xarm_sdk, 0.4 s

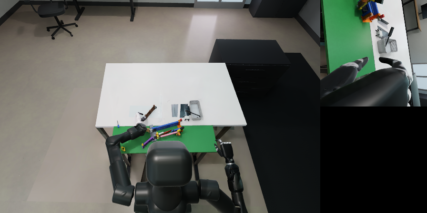R 313 -376 171, 76 39 -52, 61 -14 78, 21, tips 2 92 166, 2 133 185, -10 96 122, -27 101 119, -48 106 117. L 611 138 81, 58 -54 -60, 67 74 -1, 19, tips -4 104 163, -3 144 171, 7 110 114, 24 113 115, 42 111 114. Camera -88 40 1249, 56 -3 -83, -4 -100 1
right.set_servo_cartesian([313.1, -375.6, 171.3, 123.5, -20.2, 104.3])
right.set_gripper_position(190)
right.move_thumb(2.5, 91.9, 166.1)
right.move_index(1.6, 133.0, 184.6)
right.move_middle(-10.4, 95.9, 121.6)
right.move_ring(-27.3, 101.2, 119.3)
right.move_little(-47.8, 105.9, 117.5)
left.set_servo_cartesian([611.3, 138.0, 80.8, -178.6, 52.8, 138.7])
left.set_gripper_position(167)
left.move_thumb(-4.3, 104.5, 162.9)
left.move_index(-3.0, 144.4, 171.1)
left.move_middle(6.6, 109.7, 114.2)
left.move_ring(24.3, 112.5, 115.4)
left.move_little(42.3, 110.6, 113.6)

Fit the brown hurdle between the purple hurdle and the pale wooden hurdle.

right.set_servo_cartesian([313.1, -375.4, 171.3, 123.6, -20.3, 104.2])
right.set_gripper_position(235)
right.move_thumb(2.5, 92.7, 165.8)
right.move_index(1.6, 133.0, 184.5)
left.set_servo_cartesian([615.0, 132.8, 68.8, -179.6, 52.7, 138.9])
left.set_gripper_position(219)
left.move_thumb(-4.3, 105.1, 162.7)
left.move_index(-2.9, 143.8, 170.9)
